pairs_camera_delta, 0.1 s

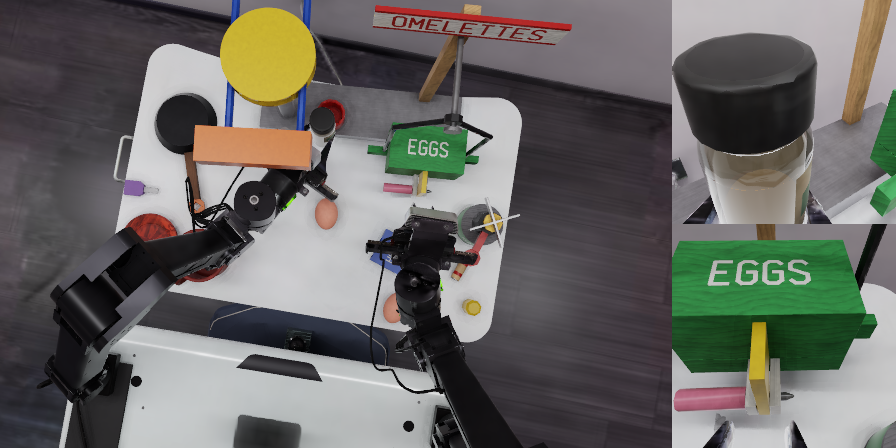R 142 -17 876, 11 -83 55, 99 13 -2, 25. L -27 -149 889, 58 -78 24, 81 59 -2, 38. Camera 999, 0 -5 -100

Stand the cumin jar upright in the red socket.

R: rotation rx=+0.1 ry=+0.0 rz=+0.0 grip=-1 | L: position x=+11 y=-34 z=-7 rotation rx=+0.8 ry=+0.9 rz=-13.7 grip=-38
